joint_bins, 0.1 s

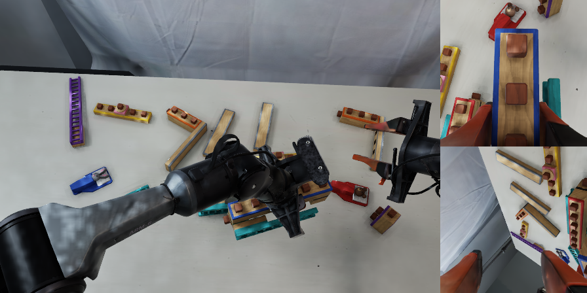R joints -22 81 -54 62 61 37, 344 -256 255, 59 58 -56, -77 19 -61, 44. L joints -47 113 -91 -10 39 24, 279 -133 173, 26 -49 -83, -94 -32 -10, 31. Camera -7 -9 758, 55 3 -83, 5 -100 0

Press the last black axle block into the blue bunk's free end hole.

128 129 128 129 129 127 116 120 138 121 126 127 128 0
